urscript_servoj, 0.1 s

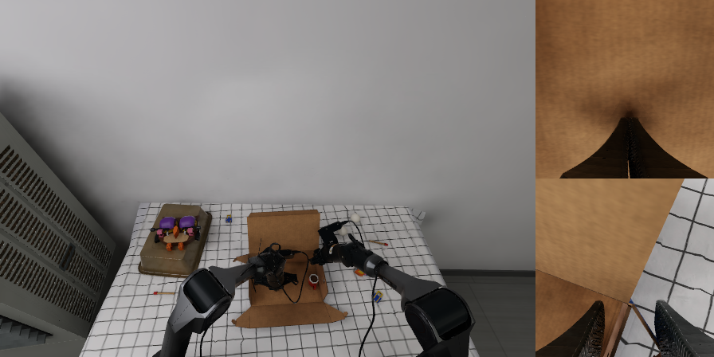R joints 23 97 -54 1 21 -4, 363 -142 89, 43 20 -88, 43 -90 0, 34. L joints -44 116 -72 -6 43 -44, 269 17 15, 2 -9 -100, 6 -99 9, 0. Camera -67 48 936, 69 1 -73, 1 -100 0
servoj([0.4032, 1.7003, -0.9447, 0.0179, 0.3747, -0.0696]) # right
rq_move(168) # right
servoj([-0.7705, 2.0274, -1.2489, -0.1099, 0.7573, -0.7627]) # left
rq_move(255) # left

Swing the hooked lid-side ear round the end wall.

servoj([0.4651, 1.7033, -0.9242, -0.2477, 0.3708, 0.3727]) # right
rq_move(171) # right
servoj([-0.7719, 2.0750, -1.2227, -0.1137, 0.7104, -0.7628]) # left
